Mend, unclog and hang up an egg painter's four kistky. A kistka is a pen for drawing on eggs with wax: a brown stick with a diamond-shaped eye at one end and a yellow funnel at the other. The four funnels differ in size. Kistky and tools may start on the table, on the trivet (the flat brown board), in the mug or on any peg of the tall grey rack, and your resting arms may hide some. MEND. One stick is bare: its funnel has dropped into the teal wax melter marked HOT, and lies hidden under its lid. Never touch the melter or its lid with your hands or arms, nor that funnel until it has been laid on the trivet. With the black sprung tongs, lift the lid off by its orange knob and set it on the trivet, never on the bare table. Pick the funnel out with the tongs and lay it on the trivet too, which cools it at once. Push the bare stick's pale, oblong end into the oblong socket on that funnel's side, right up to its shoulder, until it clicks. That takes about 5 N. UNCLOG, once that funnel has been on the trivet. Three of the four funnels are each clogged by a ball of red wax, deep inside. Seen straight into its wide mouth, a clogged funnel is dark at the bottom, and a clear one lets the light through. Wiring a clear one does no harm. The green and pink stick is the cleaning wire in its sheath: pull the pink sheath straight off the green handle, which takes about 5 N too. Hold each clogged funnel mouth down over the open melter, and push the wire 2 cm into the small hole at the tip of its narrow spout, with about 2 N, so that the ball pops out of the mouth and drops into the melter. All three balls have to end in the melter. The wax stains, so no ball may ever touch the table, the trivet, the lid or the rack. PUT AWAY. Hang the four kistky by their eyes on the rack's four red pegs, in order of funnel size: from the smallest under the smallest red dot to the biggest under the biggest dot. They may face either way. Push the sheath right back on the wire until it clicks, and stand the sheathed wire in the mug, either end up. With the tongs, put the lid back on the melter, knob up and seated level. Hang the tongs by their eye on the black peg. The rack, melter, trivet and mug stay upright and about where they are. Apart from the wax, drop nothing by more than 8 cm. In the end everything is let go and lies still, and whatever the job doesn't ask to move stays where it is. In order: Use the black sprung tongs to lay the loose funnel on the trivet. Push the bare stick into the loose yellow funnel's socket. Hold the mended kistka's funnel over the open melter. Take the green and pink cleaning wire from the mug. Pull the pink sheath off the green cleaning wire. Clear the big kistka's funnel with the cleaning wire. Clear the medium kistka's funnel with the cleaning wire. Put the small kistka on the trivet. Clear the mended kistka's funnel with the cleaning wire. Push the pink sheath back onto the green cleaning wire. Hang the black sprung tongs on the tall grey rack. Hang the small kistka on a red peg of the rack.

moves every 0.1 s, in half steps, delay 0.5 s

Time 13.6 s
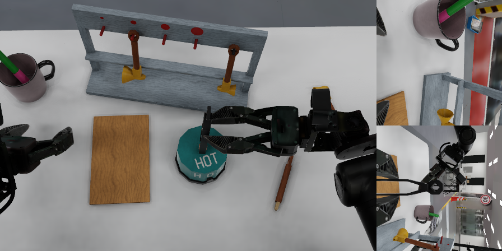C566 R512674328402516507508500600025e591651239 L432705343522564574597480488095e420658215

R502492500
R500478500
R502464500
R502458502
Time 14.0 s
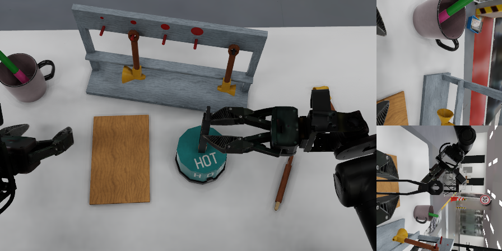C566 R512674328402516508508500600025e591651239 L432705343522564574597480488095e420658215

R502460502
R502474502
R502488502
hold
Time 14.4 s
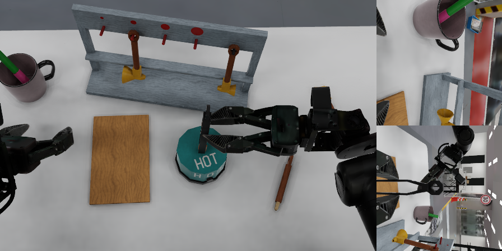C566 R512671327402516507507501600025e592650239 L432705343522564574597480488095e420658215

hold
hold
hold
hold
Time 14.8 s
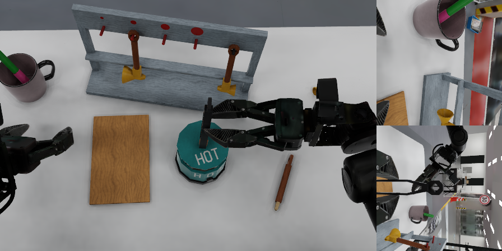C566 R512666327402516507507501600025e593650238 L432705343522564574597480488095e420658215

hold
R478498496
R457498490502502500490
R434500480504502502490
R425504477502502502490
R423506475500502502490
R452504483
R452512483498502500490
R440518484
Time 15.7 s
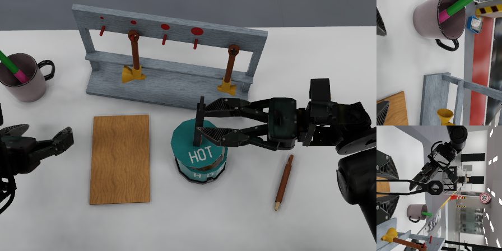C566 R504666326402516510510498599025e591651237 L432705343522564574597480488095e420658215

R423520471498502500490
R452514481
R456520480
R446530483500502500490
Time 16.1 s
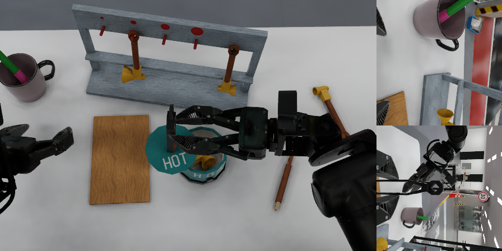C566 R493667324402516513513498599025e587654235 L432705343522564574597480488095e420658215

R431538475498502500490
R456524480
R460528482498502500490
R452540485
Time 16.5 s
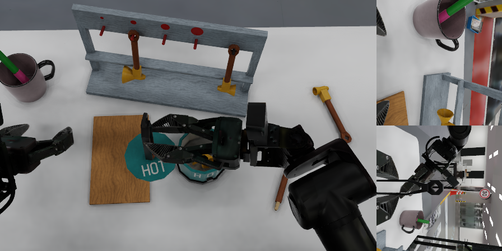C566 R484670321402516514514498599025e582656233 L432705343522564574597480488095e420658215

R448542477
R466540485498500498490e492500505
R479540492e503498510
R491540493
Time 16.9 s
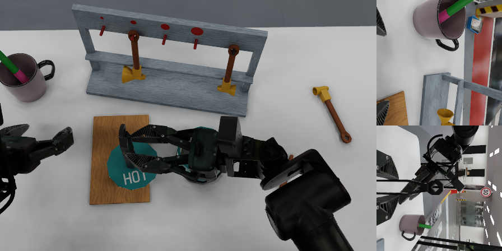C566 R475675319403517517517498599025e578658231 L432705343522564574597480488095e420658215

R495534494
R498518498500500500514
R496506496500500500507
R496502496
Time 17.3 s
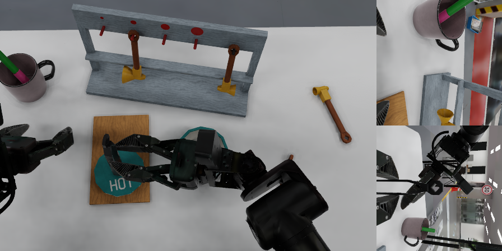C566 R467684316403517517517499598025e574659231 L432705343522564574597480488095e420658215

R496502496
R498502496
R498502496
R498490496
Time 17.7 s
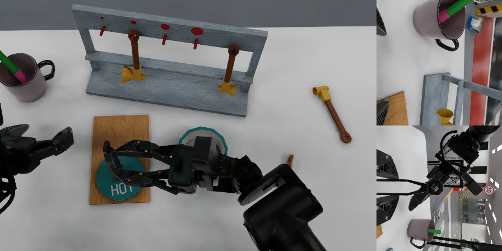C566 R467687316403517517518499598032e574659232 L432705343522564574597480488095e420658215

R498476498
R510456503500502502500e530492503
R525446506e540488500
R547456507502508500500
R563466512502512502500
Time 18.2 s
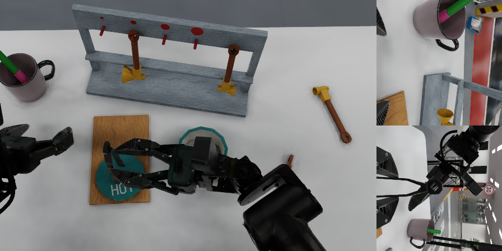C566 R467687316403518517517499598033e575659232 L432705343522564574597480488095e420658215

R565486510500512500500
R566488514500512500500
R570486513500514500500
R572488513500514500500
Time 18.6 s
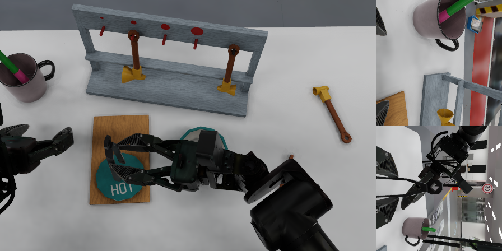C566 R472677317404516521521499598033e581657230 L432705343522564574597480488095e420658215

R571490511500514500500
R576492513500514500500
R574494513500514500500
R572496513500514500500
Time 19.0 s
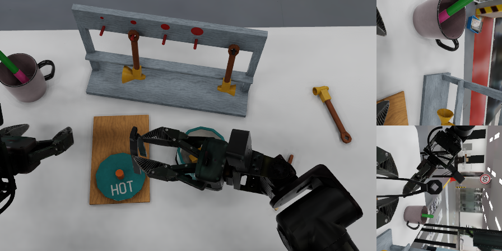C566 R486674319406516530530499595033e588655224 L432705343522564574597480488095e420658215

R565498512500512500500
R559498510500512498500
R547498507500510498500
R537498504500506500500e502498482
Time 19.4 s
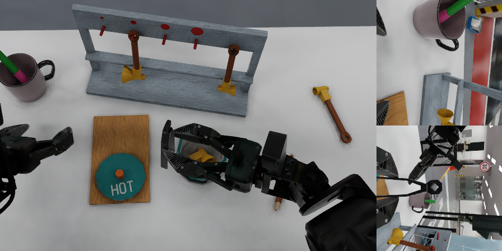C566 R498672321409515537538500593033e594653219 L432705343522564574597480488095e420658215

R531500505500506500500e498500484
R527500505
R520500504500504500500
R518500504
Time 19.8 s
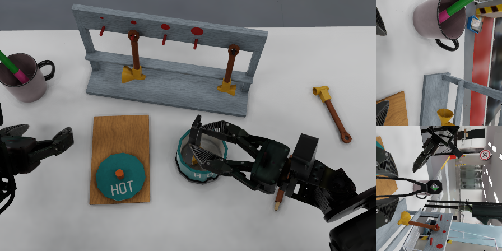C566 R510672323412516545545500589033e597651214 L432705343522564574597480488095e420658215

R518500504500504500500
R518500504
R518502502498504498500
R512500501
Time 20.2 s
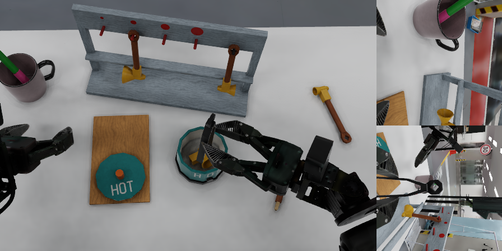C566 R514672324413516547548500588033e598651212 L432705343522564574597480488095e420658215

R506498501
hold
hold
hold
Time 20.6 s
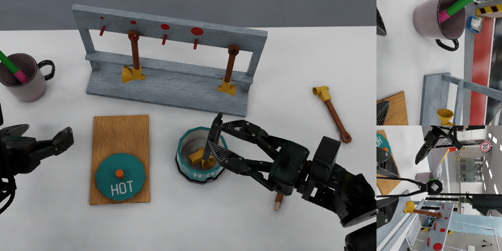C566 R517672325414516549550500587033e599650211 L432705343522564574597480488095e420658215

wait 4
R498502502500494500500
R494502503498486498500
R487506507496476496500
R483506512493468495500
R483506516493466495500
R484502518493466495500
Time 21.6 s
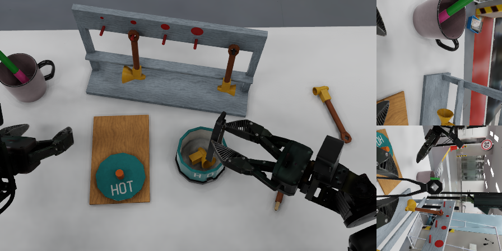C566 R517672325414517548549500587033e599650213 L432705343522564574597480488095e420658215

R481506516491466495500
R482504518493466495500
R480504518493466495500
R480504518493468495500
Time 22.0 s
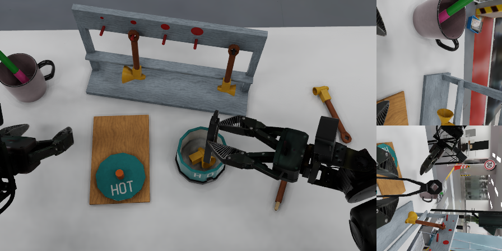C566 R515673326406521528530503595033e599649225 L432705343522564574597480488095e420658215

R485502513496480496500
R487502509498484496500
R488504505496480496500
R485502510496476496500
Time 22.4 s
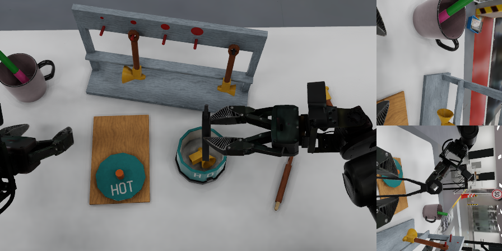C566 R511675328403526500502509600033e595646243 L432705343522564574597480488095e420658215

R485502512496476496500
R483504510496478496500
R487502507496486498500
R492502505498494498500
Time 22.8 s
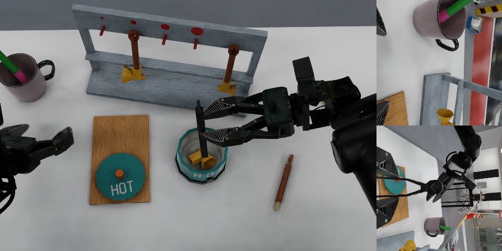C566 R510675329405528487490512599033e589643255 L432705343522564574597480488095e420658215

hold
hold
R498502496
R498502496
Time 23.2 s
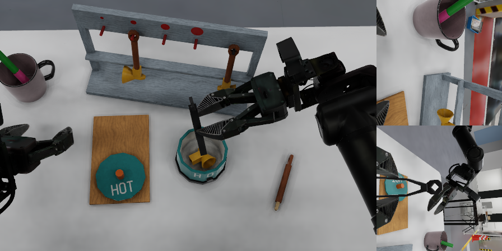C566 R507676331408529473477515596033e582639265 L432705343522564574597480488095e420658215

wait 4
R496506496
R491512495
R483524490
R479534488500500502500
R487538487
R495536492e493496507
R504532498e495492511
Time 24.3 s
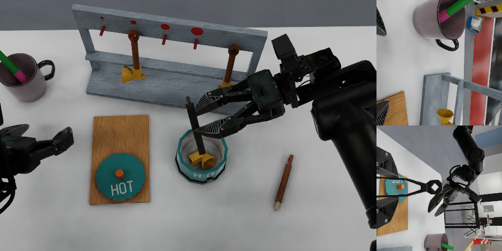C566 R506677330409530472476515596033e580639266 L432705343522564574597480488095e420658215

R510532497
R508522499
R502516500
R500508502500500500480
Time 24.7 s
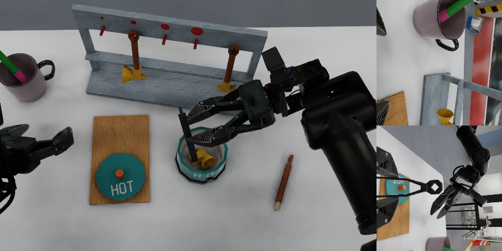C566 R503683328408528472475515596033e578640266 L432705343522564574597480488095e420658215

R500500502500500500480
R500498502500500500484
R500498502500500500488
R502498502500500500488
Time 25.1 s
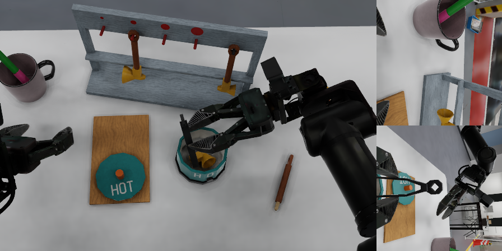C566 R504689328409529472475515596031e576640267 L432705343522564574597480488095e420658215

R500498502500500500488
R500490502
R500482502
R502464502
